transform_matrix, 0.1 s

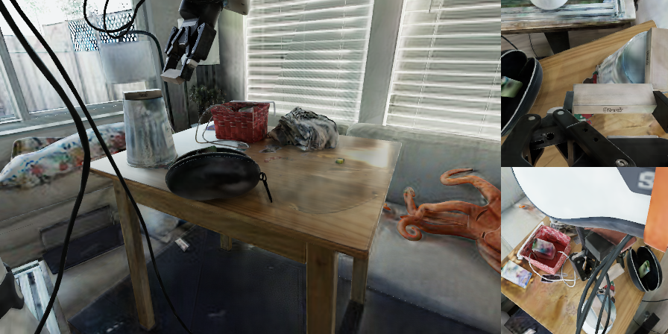R 392 100 186, -48 6 -87, 8 100 2, 75. Camera 97 -441 231, 62 68 -38, 73 -68 -2
matrix: -0.871 0.083 -0.484 0.392 0.064 0.996 0.056 0.100 0.487 0.018 -0.873 0.186; gripper: 0.075

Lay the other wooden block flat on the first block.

matrix: -0.776 0.136 -0.617 0.381 0.107 0.991 0.083 0.135 0.622 -0.002 -0.783 0.198; gripper: 0.036
